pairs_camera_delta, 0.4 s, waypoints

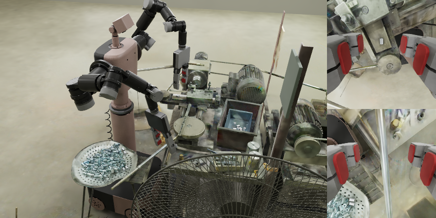R 14 226 1775, 23 79 56, 65 31 -70, 106. L 116 -167 2079, 0 83 56, -60 45 -66, 85. Camera 1318, 0 -83 -56

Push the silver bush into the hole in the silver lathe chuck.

R: position x=+0 y=+0 z=+0 | L: position x=+1 y=+10 z=+7 rotation rx=+0.1 ry=-2.2 rz=-0.8 grip=-31
